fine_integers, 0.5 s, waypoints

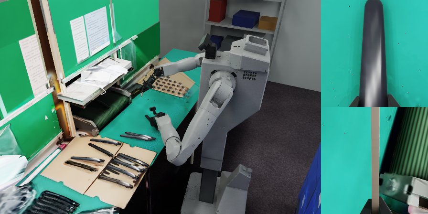R 643 -235 127, 50 48 -73, 77 13 62, 5. L 483 -10 17, 50 -53 -68, -73 -68 0, 23. Base. Camera -56 1630 1338, 23 -79 -56, -96 -28 0
64251,-23484,12687,16519,22628,11009,494,48309,-975,1728,24050,-10530,10415,2283,0,0,0

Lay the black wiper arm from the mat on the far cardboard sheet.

64665,-30845,11404,20267,21265,8418,0,50059,1620,5283,24378,-10075,10349,0,0,0,4
